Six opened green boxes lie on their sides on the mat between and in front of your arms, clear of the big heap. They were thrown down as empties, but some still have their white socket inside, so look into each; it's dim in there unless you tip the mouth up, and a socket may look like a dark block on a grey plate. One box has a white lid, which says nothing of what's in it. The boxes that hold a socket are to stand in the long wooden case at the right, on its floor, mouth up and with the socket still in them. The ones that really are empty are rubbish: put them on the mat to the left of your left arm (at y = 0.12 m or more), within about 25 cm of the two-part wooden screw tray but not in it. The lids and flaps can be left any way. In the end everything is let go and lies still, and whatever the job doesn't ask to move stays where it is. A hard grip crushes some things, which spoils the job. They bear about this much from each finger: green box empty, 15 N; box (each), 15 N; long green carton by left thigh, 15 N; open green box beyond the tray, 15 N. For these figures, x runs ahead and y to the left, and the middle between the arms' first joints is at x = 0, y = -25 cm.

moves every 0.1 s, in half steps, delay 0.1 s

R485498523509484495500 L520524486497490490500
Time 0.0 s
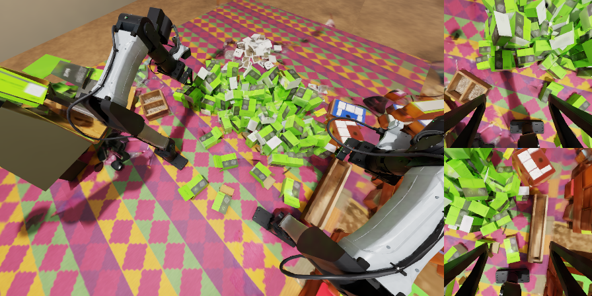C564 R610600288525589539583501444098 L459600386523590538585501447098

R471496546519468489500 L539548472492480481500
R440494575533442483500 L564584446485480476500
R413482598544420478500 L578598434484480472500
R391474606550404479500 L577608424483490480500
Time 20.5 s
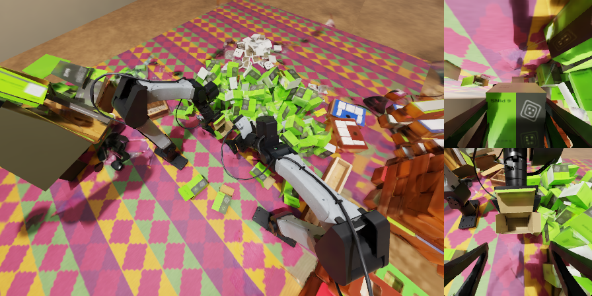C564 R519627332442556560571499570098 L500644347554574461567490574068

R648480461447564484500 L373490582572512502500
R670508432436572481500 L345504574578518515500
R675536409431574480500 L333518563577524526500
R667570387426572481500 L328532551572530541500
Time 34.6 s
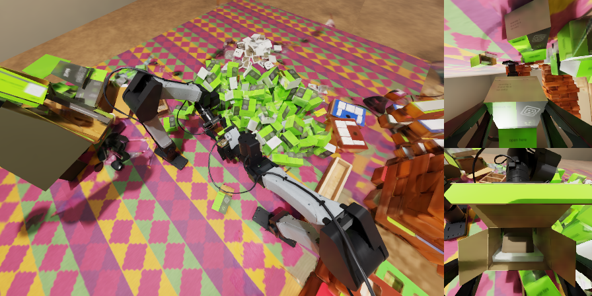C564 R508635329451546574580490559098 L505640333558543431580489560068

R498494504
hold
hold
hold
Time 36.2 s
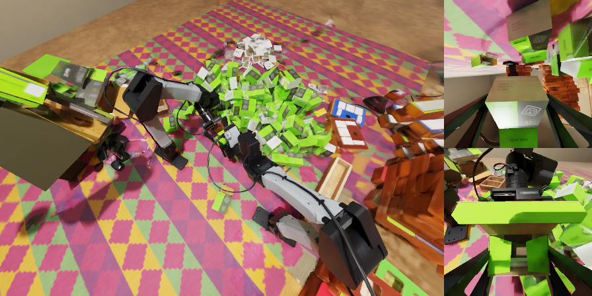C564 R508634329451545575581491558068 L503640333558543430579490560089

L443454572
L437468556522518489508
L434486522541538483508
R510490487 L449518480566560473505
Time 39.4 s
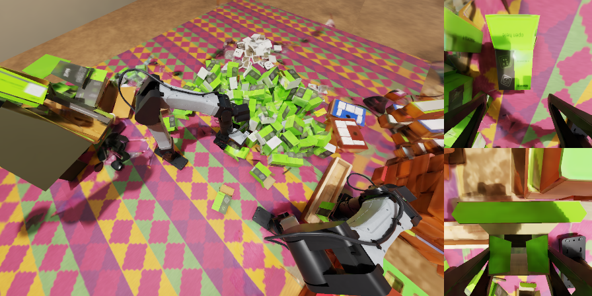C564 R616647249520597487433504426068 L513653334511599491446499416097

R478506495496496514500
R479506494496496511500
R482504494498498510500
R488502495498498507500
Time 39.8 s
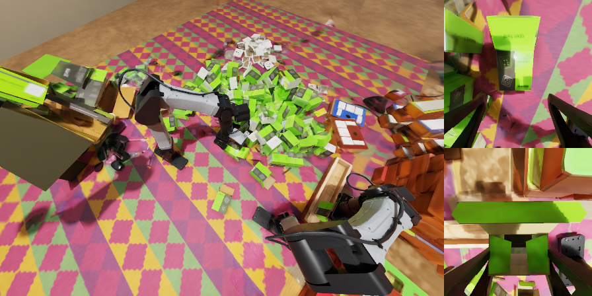C564 R615648249517598487433502426068 L513653334512599491446499416097

R492500496
R496500498
hold
hold
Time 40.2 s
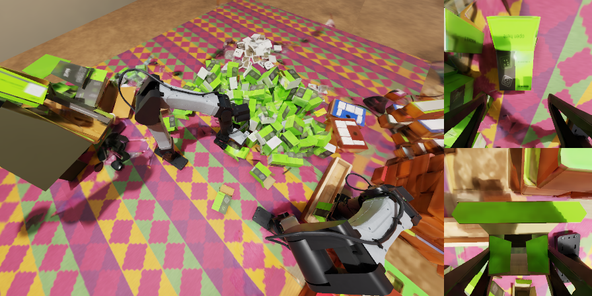C564 R614648249515598486434500425068 L513653334512599491446499416097

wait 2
R508504501 L503520500498502501500
R514510501502498496500 L507542502498504501500
R514516501 L510566499500506503500
R513520500502496496500 L506586495498506504500
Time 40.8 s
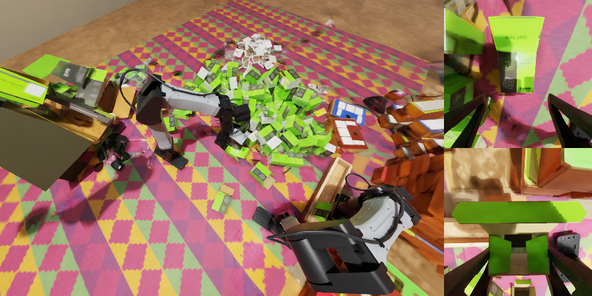C564 R614649249514598486434499425068 L514656335512599491446499416097

R513522497 L508578494
R518520493 L512564492
R521520490 L515544493500504494500
R522518489502502496500 L512536492
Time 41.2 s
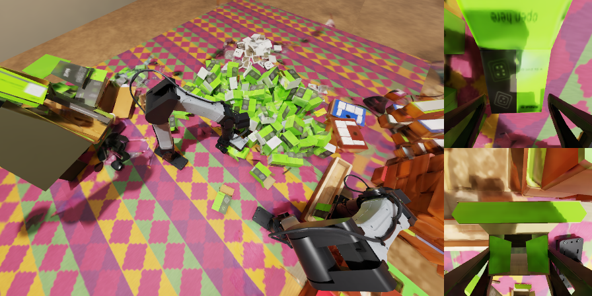C564 R616652248514598486435499424068 L515668335510599491446498416097

R521518490499504493500 L506524492500502497468
R519518489496508493500 L501518492500502500468
R512518492491508487500 L499512490498504501483
R508516494486510480500 L495512491
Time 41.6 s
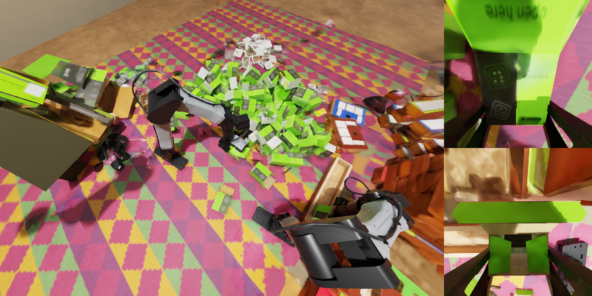C564 R616655247514598486434499425068 L516670335512599491446499416068

R502514496480510473500 L492494491
R502504499476510465500 L492474491
R503498503478508461500 L490438488482504497500
R501498504478508461500 L490400488468506487500
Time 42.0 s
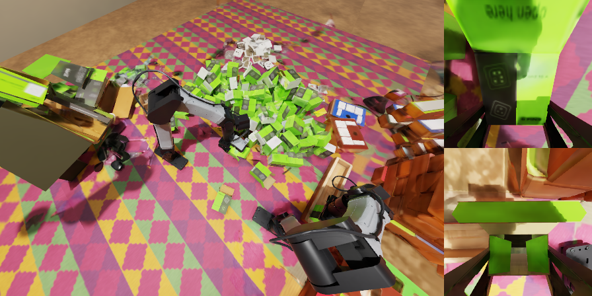C564 R614659248523595477435497424068 L515669334511599490445497416068

R501500504480506467500 L491384487445508466500
R498504504484504472500 L487384488429508450500
R501502502492506481512 L484394482423512434500
R503500497497508487512 L482406473424516426500
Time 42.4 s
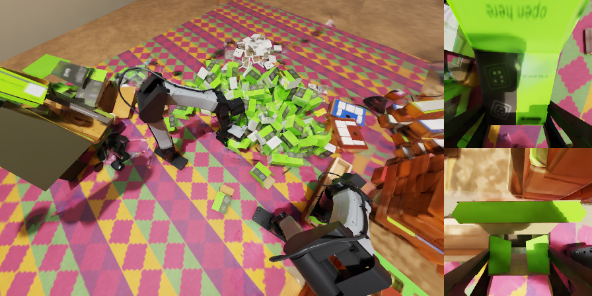C564 R612660250533589470437497422073 L514654338531588465446486417068

R504480499498508488508 L488414471437516425500
R504462499498506488500 L499412477451514426500
R495418510499502490500 L507428478469512442500
R488378520502498490500 L509444479482510460500
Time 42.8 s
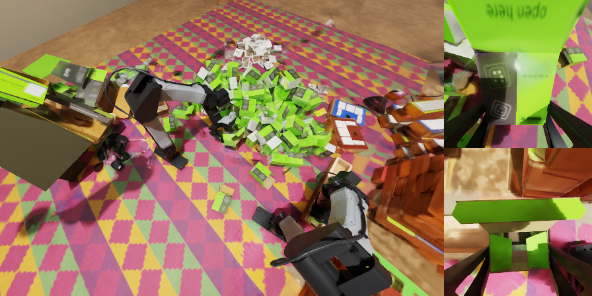C564 R611657252534589470437498423080 L511646337551564443439480423068

R463388558515466496518 L507460481491508474500
R434422583524438503518 L503470485494506484500
R404464594529414512510 L501476489497504487500
R398480602533402514500 L499480490497504490500
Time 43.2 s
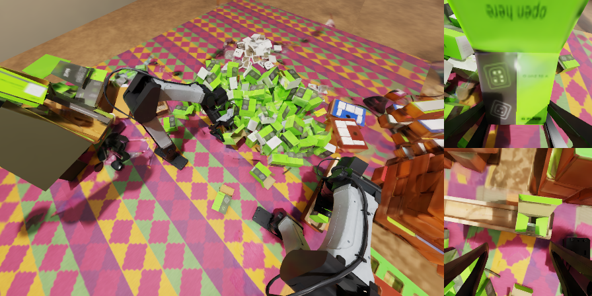C564 R605642265542590492460510409098 L512643336554558439436483425068

R396486609536394511500 L498484491499502493500
R393494612537390510500 L498490494
R392494620539386509500 L497498497
R394490632542386506500
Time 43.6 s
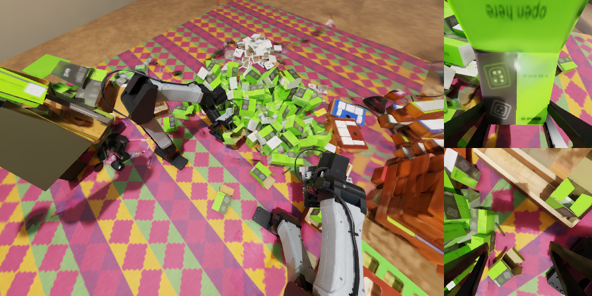C564 R590640277533592523506523403098 L512641335556556439434485426068

R392482639548384501500
R389474644554382499500
R383466641561382495500
R379458639566382491500
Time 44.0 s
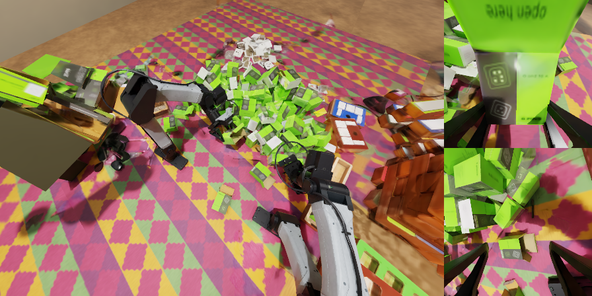C564 R572640296503584554560541432098 L512641335556556439434485426068

R373450629573382488500
R373444619579382485500
R370436603588384483500
R369432590594386484500
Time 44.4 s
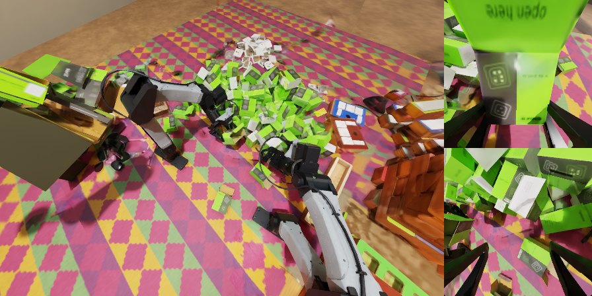C564 R557640310475571566584549479098 L512641335556556439434485426068

R370432569601388483500
R372430553606390483500
R391432535601406486500
R407434521592420488500
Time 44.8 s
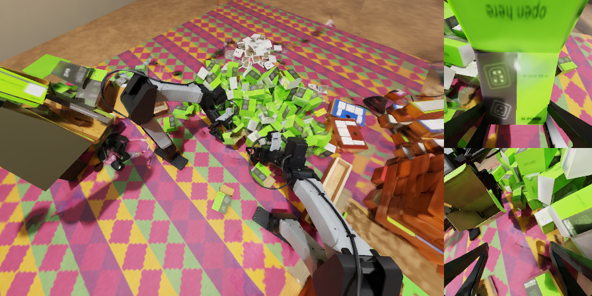C564 R538638321440547564580538547098 L512641335556556439434485426068

R440440509570446493500
R463450503550466497500
R479462500533480501500
R485474497523488502500
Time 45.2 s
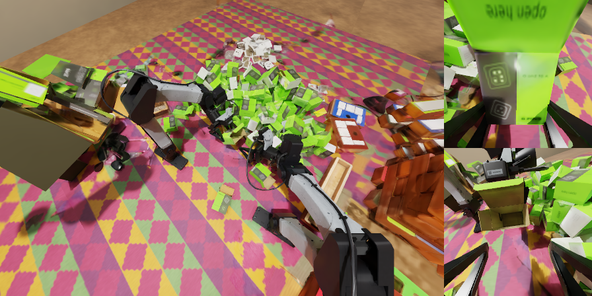C564 R532633323429535561570521569098 L512641335556556439434485426068

R487480498515490503500
R490484498513492502500
R492484499510494502500
R494490500507496502500
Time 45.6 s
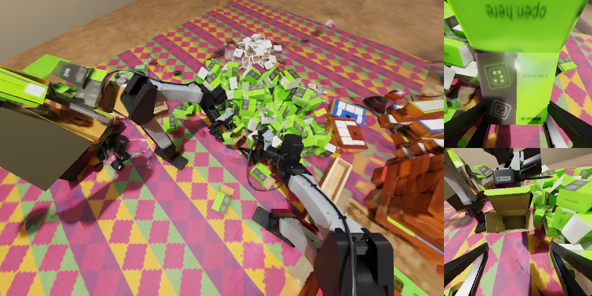C564 R531631323427531561567518572098 L512641335556556439434485426068

R496496498
hold
hold
hold
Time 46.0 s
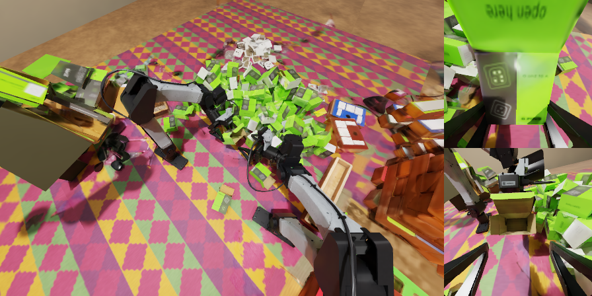C564 R531630323426529560566517573098 L512641335556556439434485426068

hold
R505512485475502508500 L479496515495482515500
R510524468453504516500 L458492531491462529500
R506532440420508529500 L425488551486432546500
R501530418395510540500 L401480563484412558500
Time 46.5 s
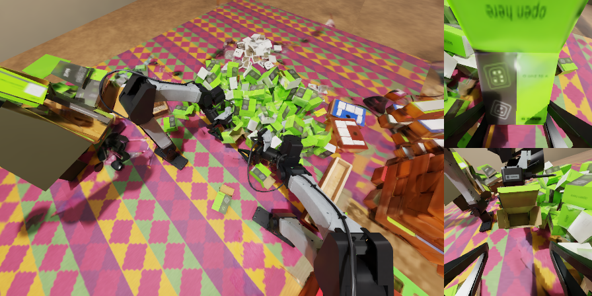C564 R531634319424535555565531569098 L508642339558560446448476418068

R481520398378510538500 L387484567479396562500
R462516388369508535500 L381496567473388565500
R437516373370502516500 L374510562469382563500
R416516361371494499500 L373514561470380560500
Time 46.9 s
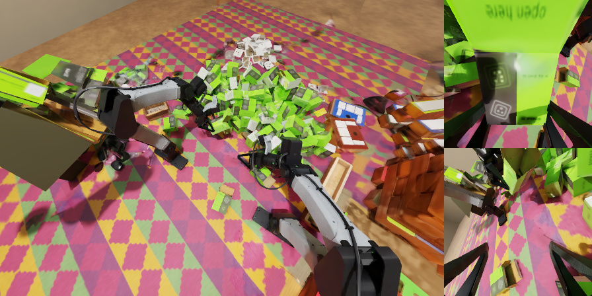C564 R526637305419548534559572538098 L490639351562574473507461408068

R405520357390484473500 L369516559472376553500
R409530365409478449500 L366516559473374549500
R432550377419482430500 L359516554475372545500
R458558392426488416500 L355514552478372542500
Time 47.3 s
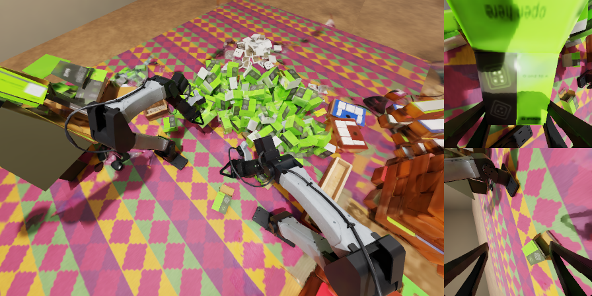C564 R506638283426566491564575517098 L470641361551586500568460439068

R496568422425508409500 L349512544481370540500
R522570442424522404500 L344508538484370537500
R549570469418540404500 L339506527487368534500
R564564483416550404500 L335504516487368534500
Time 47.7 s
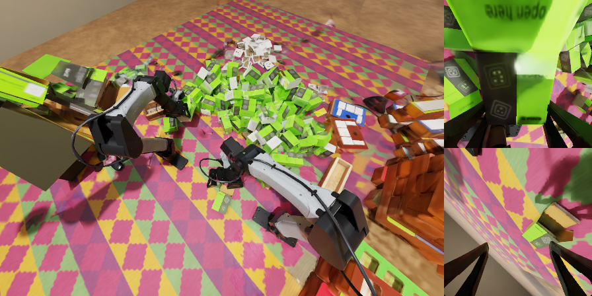C564 R500647274452581467586551499098 L450643367532593517595469492068

R565548490424550417500 L334504499489368533500
R564530493433548431500 L334504486487368532500
R551508489454534452500 L336518471485368529500
R538492486470520468500 L340532460479368525500
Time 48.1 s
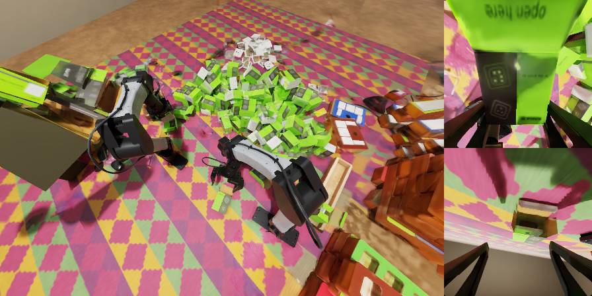C564 R506657276470579446593511464098 L422644367501598521576485563068

R527486482481508477500 L371570462477388517500
R523486483484504482500 L397596472478410511500
R521488485486504483500 L433598486487442509500
R521490485487502485500 L452584499496464511500
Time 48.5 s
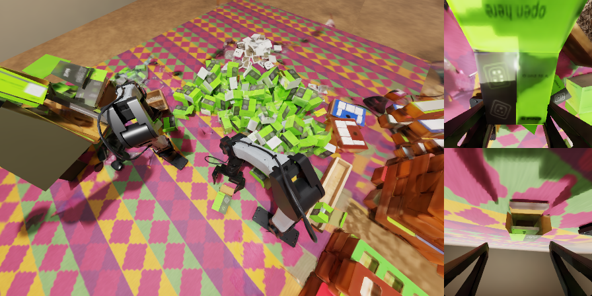C564 R507656275471578445592506461098 L407660359494600500536502593068

R520492486490502485500 L465558511506480516500
R518494487491502489500 L470542515509488516500
R514494488492500491500 L473526515509492513500
R508496494496500495500 L475516514506494513500
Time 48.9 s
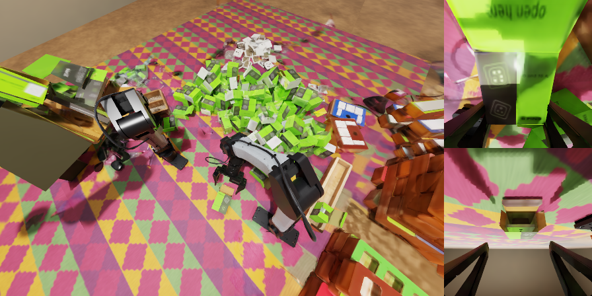C564 R509655274475577442592500460098 L406669359492600501529502596068

R503498497 L478508508503496510500
L480504504502496509500
L483500501501496510521
L483498501499496508521
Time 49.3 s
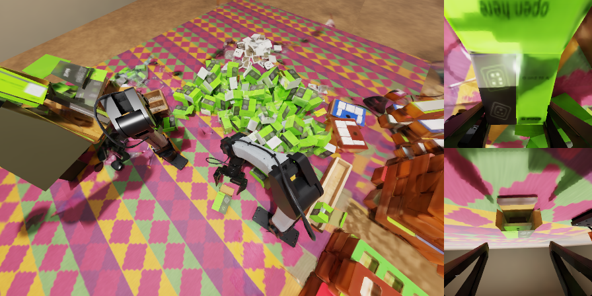C564 R510655273476577441592498460098 L405670361491600502529500596076

L484498500499496508513
L486496499499498508500
L486496499501498507500
L490496498
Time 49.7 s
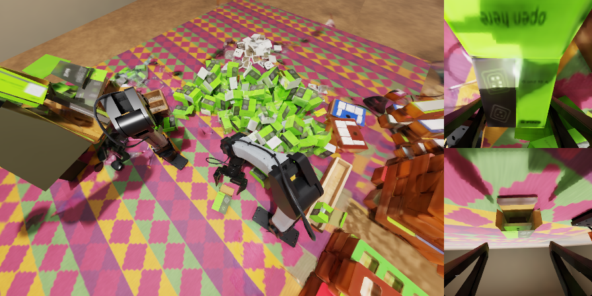C564 R510655273476577441592498460098 L404670361489599502528501596089

L494496500
hold
hold
hold
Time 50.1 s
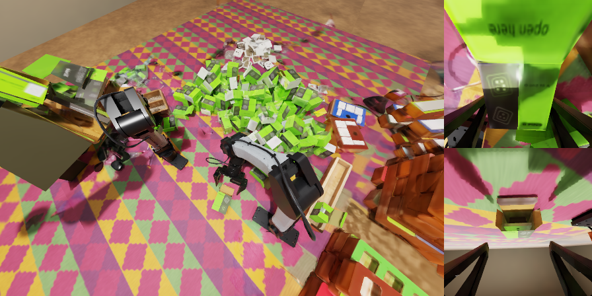C564 R510655273476577441592498460098 L403670360487599502527502596089

hold
hold
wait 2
R493514485
R485528470503498503500
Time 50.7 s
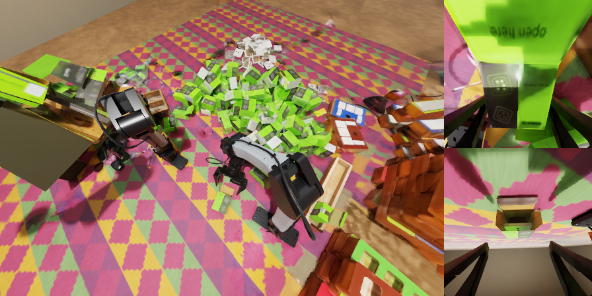C564 R510656273476577441592498460098 L403670361487599503527501596089

R481546456 L504484499
R473552452 L506468498
R469546463505502506500 L517424504500504500500
R468538475506506508500 L525386511500508500500
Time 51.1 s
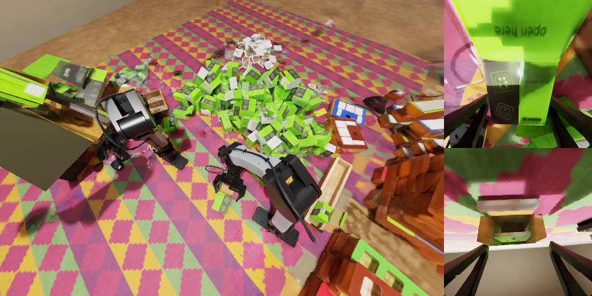C564 R509664265480577440593495463098 L403666360487599503527501596089

R471526485505506509500 L571390529502536499508
R475520489504506507500 L617416532497562497508
R479508494504504507468 L655454515490582495505
R483502496501504507468 L661468505489588496500
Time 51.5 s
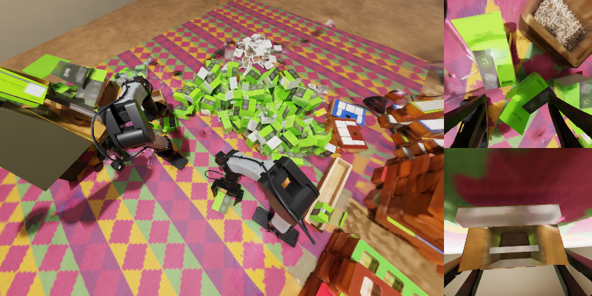C564 R506669263478578442592497461083 L419651368488599511557498582097

R488498495500502506483 L660470488495588497500
R492496494 L659468478500588497500
R492476496 L654470459502592496500
R493456498 L649470444500594494500
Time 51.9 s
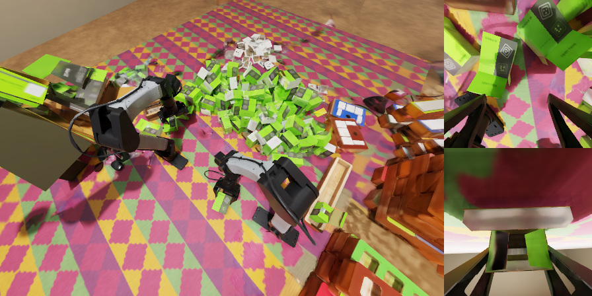C564 R506669263477578442592498461068 L443648366494599514589498546097

R512420521506510500500 L647470435500600494500
R532388541509518495500 L649468431498608494500
R573390564517534483500 L649468428498614494500
R611410579519544470500 L649472426496620495500
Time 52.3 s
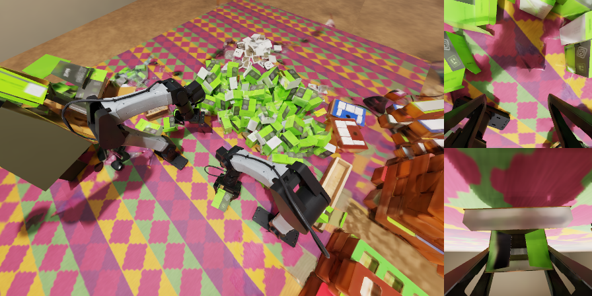C564 R508656270470582451588504453068 L471644354507599515598496482097

R645440569518552459500 L650476420496624495500
R657458561516552455500 L653478417496628493500
R665466549517554452500 L656484415498628491500
R668470541518556450500 L658490411498628488500
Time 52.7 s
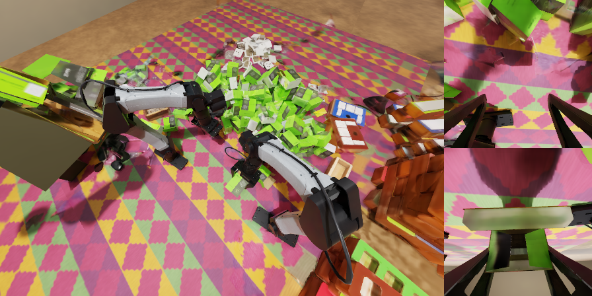C564 R529649282473591469569496428068 L493641341513599506568496426097

R673474531517558449500 L659498407498630486500
R676476521514558446500 L657506404499630483500
R678480509510560444500 L656518399499628480500
R680482502507562444500 L655526395498628479500
